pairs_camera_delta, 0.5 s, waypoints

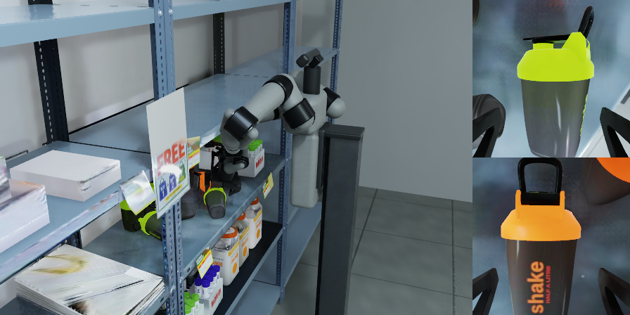R -83 55 2084, -46 88 12, -32 -29 90, 89. L -68 127 1865, -30 68 67, 95 18 24, 89. Camera 850, 0 -94 -34

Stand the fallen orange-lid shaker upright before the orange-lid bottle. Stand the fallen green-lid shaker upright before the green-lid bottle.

R: position x=-19 y=+42 z=+0 rotation rx=-1.1 ry=+2.4 rz=-9.0 | L: position x=-12 y=+39 z=+30 rotation rx=-5.9 ry=+1.1 rz=-4.7
